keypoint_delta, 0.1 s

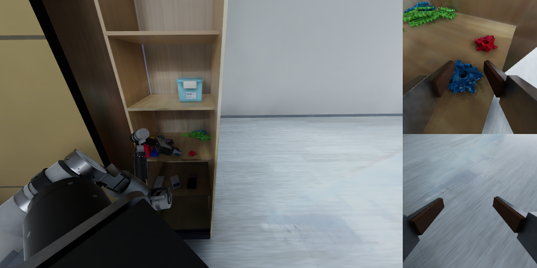R 779 794 118, 49 66 56, 75 0 -66, 74. L -162 549 768, 69 60 40, 50 0 -86, 42. Base. Head 40 29. Camera 584, 0 48 88, 100 1 0

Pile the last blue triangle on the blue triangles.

R500500500 L500500500495500508505500492 B500500500
